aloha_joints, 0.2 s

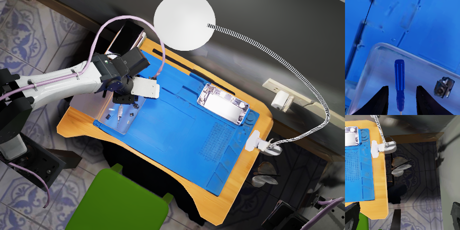R joints -12 75 91 -79 -5 -11, 276 -354 299, 46 -1 -89, -1 -100 1, 90. L joints -22 111 68 -38 7 38, 340 150 20, 10 -18 -98, -87 -49 0, 27. Camera 226 -69 975, 13 8 -99, 55 -83 0
[-0.384, 1.941, 1.195, -0.661, 0.129, 0.667, 0.30, -0.212, 1.301, 1.582, -1.379, -0.089, -0.187, 1.00]

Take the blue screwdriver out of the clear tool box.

[-0.385, 1.959, 1.192, -0.654, 0.130, 0.657, 0.00, -0.212, 1.301, 1.582, -1.379, -0.089, -0.187, 1.00]
